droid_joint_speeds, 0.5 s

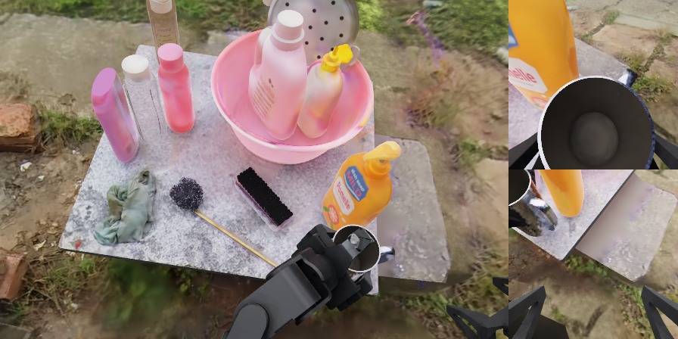R joints 1 44 -2 -121 -49 -1 71, 376 -297 138, 62 25 -75, 36 -93 -1, 99. L joints 25 4 -29 86 21 -27 -54, 464 -118 102, 43 -74 -52, -86 -51 1, 78. Camera 303 108 690, 49 -11 -86, -8 -99 8

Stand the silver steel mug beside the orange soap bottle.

[0.00, 0.03, 0.03, 0.00, -0.02, -0.04, -0.04, 0.01, 0.00, -0.08, -0.13, -0.12, -0.01, 0.05, 0.22, 0.38]
